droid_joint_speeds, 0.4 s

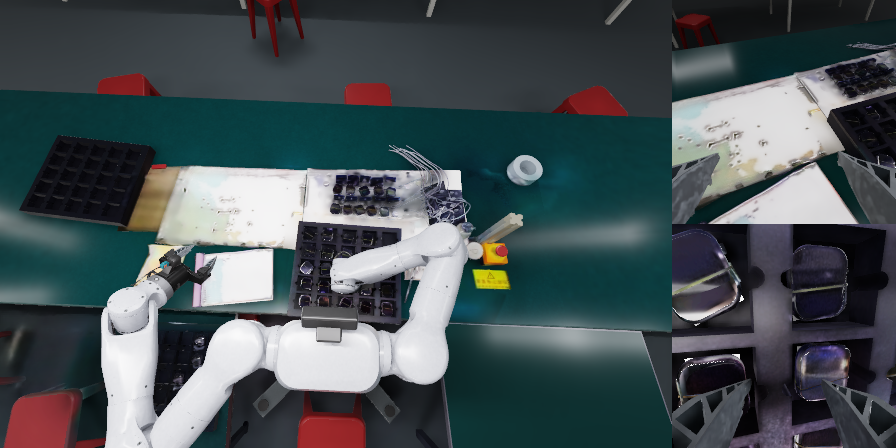R joints -5 -67 -36 -121 163 -16 -75, 202 -98 57, -2 -27 -96, -3 -96 27, 48. L joints -1 55 6 -127 -63 24 -45, 247 403 316, 75 -32 -59, -37 -93 3, 83. Camera 41 -3 1231, 33 0 -94, 4 -100 1

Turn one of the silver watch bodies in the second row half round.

[0.08, 0.08, 0.07, -0.12, 0.04, 0.00, -0.01, 0.40, 0.00, 0.00, 0.00, 0.00, 0.00, 0.00, 0.00, 0.00]
